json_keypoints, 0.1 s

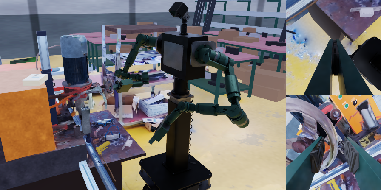R 467 -203 321, 100 -1 0, -1 -76 -65, 32. L 406 333 146, 41 -39 -82, -68 -73 1, 0. Base. Camera 1020 1460 904, -42 -84 -34, -90 45 0
{"right": {"points": [347.1, -202.5, 321.7, 467.3, -183.7, 338.2, 466.9, -223.1, 304.8]}, "left": {"points": [356.5, 380.6, 244.3, 398.7, 326.0, 145.7, 412.4, 340.6, 145.4]}, "base": [0.0, 0.0, 0.000]}

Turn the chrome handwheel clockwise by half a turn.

{"right": {"points": [329.3, -203.5, 321.0, 449.5, -185.6, 337.3, 449.1, -224.4, 304.8]}, "left": {"points": [356.3, 380.7, 244.4, 398.6, 326.2, 145.7, 412.2, 340.9, 145.4]}}
